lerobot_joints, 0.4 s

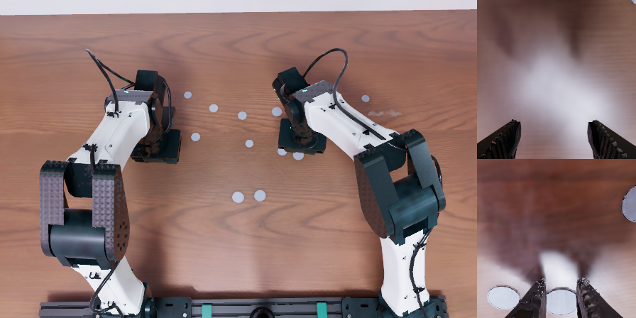R joints 25 125 89 -52 2 33, 372 -85 13, 3 -2 -100, -14 -99 2, 22. L joints -5 110 73 -54 1 0, 335 229 54, -2 0 -100, -7 -100 0, 38. Camera 30 25 906, 33 4 -94, 0 -100 -4
{"right_j1.pos": 25.4, "right_j2.pos": 125.5, "right_j3.pos": 88.6, "right_j4.pos": -52.3, "right_j5.pos": 1.7, "right_j6.pos": 32.8, "right_grip.pos": 23, "left_j1.pos": -4.6, "left_j2.pos": 110.1, "left_j3.pos": 73.0, "left_j4.pos": -54.2, "left_j5.pos": 1.3, "left_j6.pos": 0.5, "left_grip.pos": 40}

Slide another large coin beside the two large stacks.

{"right_j1.pos": 29.6, "right_j2.pos": 118.3, "right_j3.pos": 76.6, "right_j4.pos": -48.8, "right_j5.pos": 0.9, "right_j6.pos": 51.8, "right_grip.pos": 22, "left_j1.pos": -4.6, "left_j2.pos": 110.1, "left_j3.pos": 73.0, "left_j4.pos": -54.2, "left_j5.pos": 1.3, "left_j6.pos": 0.5, "left_grip.pos": 41}
